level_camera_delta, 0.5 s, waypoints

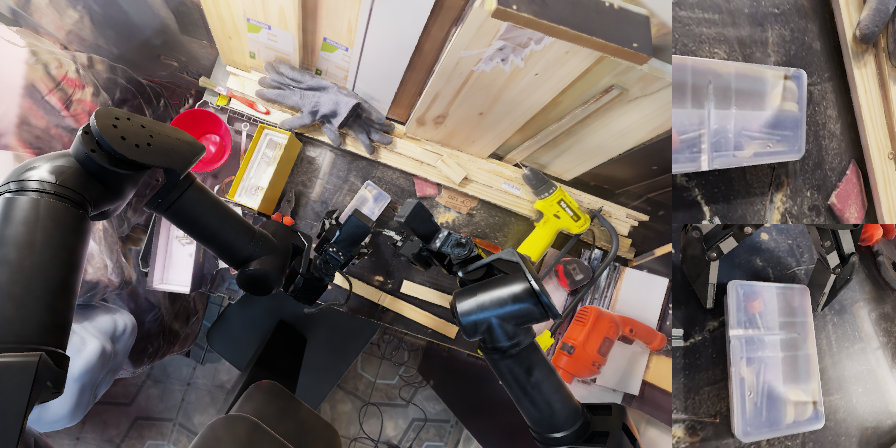R 128 691 -20, -49 85 18, 60 18 78, 0. L 42 712 3, 36 80 48, 80 0 -60, 86. Camera 718, 1 100 1, 100 -1 0

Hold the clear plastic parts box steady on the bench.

R500500500500500500500 L499494499500500500494
